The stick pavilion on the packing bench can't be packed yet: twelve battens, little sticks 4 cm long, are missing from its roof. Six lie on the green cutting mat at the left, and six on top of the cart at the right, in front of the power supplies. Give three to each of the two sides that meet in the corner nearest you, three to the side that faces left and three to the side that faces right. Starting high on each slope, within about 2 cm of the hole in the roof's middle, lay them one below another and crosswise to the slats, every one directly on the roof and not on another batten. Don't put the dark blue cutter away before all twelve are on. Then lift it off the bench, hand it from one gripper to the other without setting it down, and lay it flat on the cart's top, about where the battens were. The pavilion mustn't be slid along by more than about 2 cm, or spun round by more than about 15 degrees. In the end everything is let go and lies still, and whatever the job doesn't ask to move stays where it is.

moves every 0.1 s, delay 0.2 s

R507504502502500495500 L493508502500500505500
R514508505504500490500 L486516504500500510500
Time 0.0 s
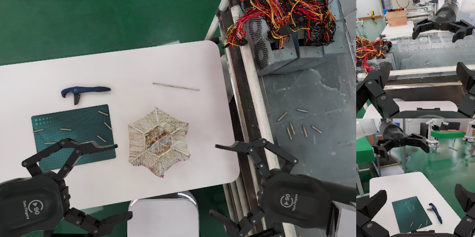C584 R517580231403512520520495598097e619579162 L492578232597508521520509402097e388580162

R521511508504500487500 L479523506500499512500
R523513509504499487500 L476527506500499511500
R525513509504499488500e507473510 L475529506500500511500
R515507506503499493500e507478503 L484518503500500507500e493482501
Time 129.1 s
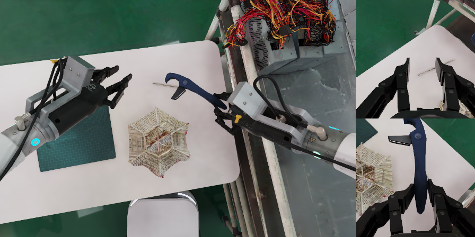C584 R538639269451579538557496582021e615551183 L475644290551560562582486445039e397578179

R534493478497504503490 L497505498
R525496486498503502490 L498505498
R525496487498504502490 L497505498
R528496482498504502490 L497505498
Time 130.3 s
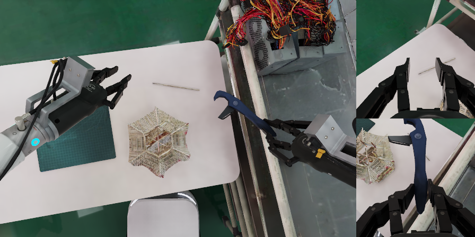C584 R568632252451577541568504573021e629548158 L475645290550561561583487445039e397578179

R539500486500506500490 L500502498
R527500490500505500490 L500502499
R527501491500505500490
R531502490501505501490
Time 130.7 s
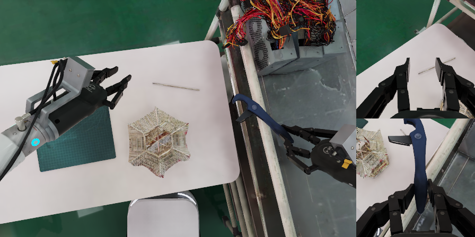C584 R580631249453576545573504569021e631547149 L475646290550561561583487445039e397578178

R540504489501507501490
R528504491500505500490
R527507492501505500490
R531510491502505500490
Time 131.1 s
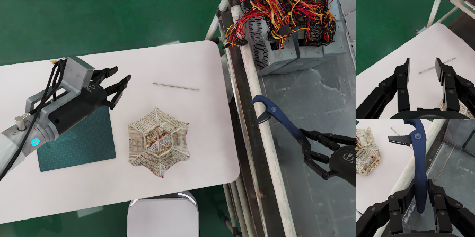C584 R591631247456575550577503564021e632546143 L475646290550561561583487445039e397578178

R541514488501507500490
R527510491500505500490
R523514493500505501490
R526520494501505501490
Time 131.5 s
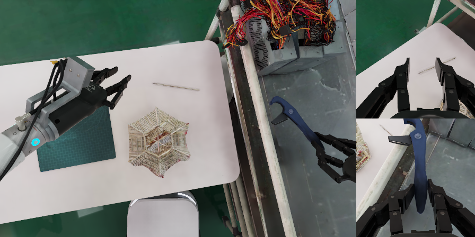C584 R603634245459573555581501559021e633545139 L475646290550561561583487445039e397578178

R534526491501507501490
R522518493500505501490
R516522495500505501490
R515529497502505501490
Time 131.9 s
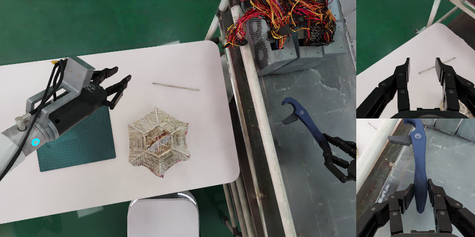C584 R612641244462571559584500554021e633546138 L475646290550561561583487445039e397578178

R518535495500507502490
R514537497500507503490
R508537500502507503490
R502528497500505503490
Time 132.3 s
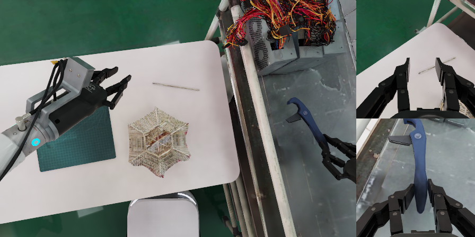C584 R619651245466568565588498548021e632549141 L475646290550561561583487445039e397578178

R500523496
R501521500
R498519500
R496512499e498513501
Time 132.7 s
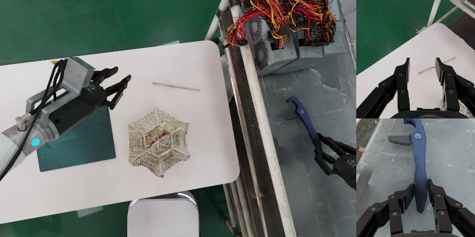C584 R621662245468567567590500543021e632554144 L475646290550561561583487445039e397578178

R497505500e499509498
R499506497
R498505496500499500529
R498502497500499500529
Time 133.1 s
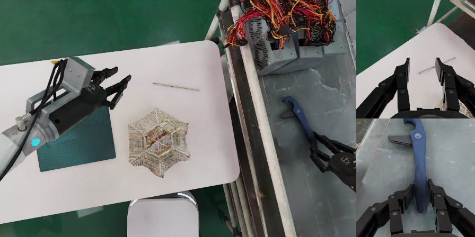C584 R620665246467567567590500544021e631559146 L475646290550561561583487445039e397578178

R499502496499500500525
R499503496499500500508
R500502496
R500503496
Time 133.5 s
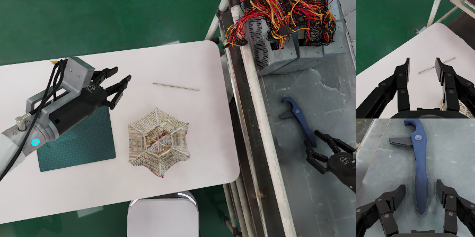C584 R620664246467566567590500543049e631559145 L475646290550561561583487445039e397578178

R500503495
R500503495
R501498493
R502493491
R504484488
R505480487
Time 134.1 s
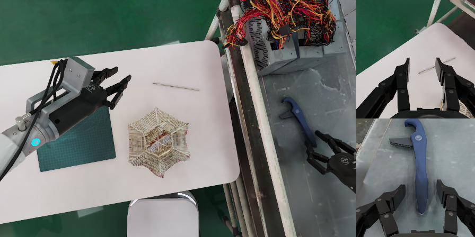C584 R620663245467566567590501543049e631557144 L475646290550561561583487445039e397578178

R506485488
R505489489
R502490490
R502490490
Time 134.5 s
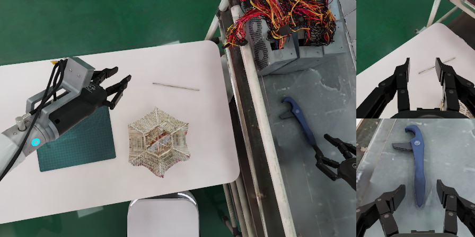C584 R622656243467566567590501543049e632552141 L475646290550561561583487445039e397578178

R502493491
R501494492
R501497494
R501496494
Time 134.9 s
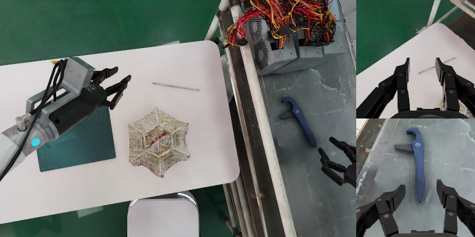C584 R623652241467566567590501543049e633549139 L475646290550561561583487445039e397578178

R501496494
R501495493
R500497494
R500499495
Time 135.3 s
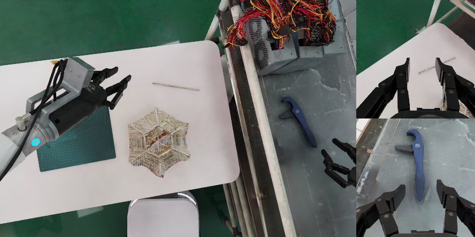C584 R623650240467566567590500543049e633547138 L475646290550561561583487445039e397578178

R500501496
R499502496
R499502497
R500502497
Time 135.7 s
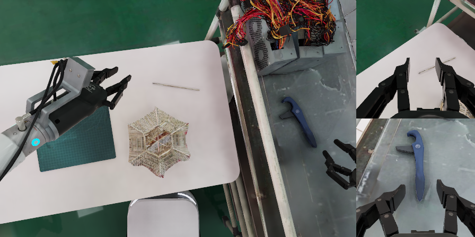C584 R623649239467566567590500543049e633546137 L475646290550561561583487445039e397578178

R500502497
R500502496
R499502496
R499502496
R500503496
R500503496
R500503496
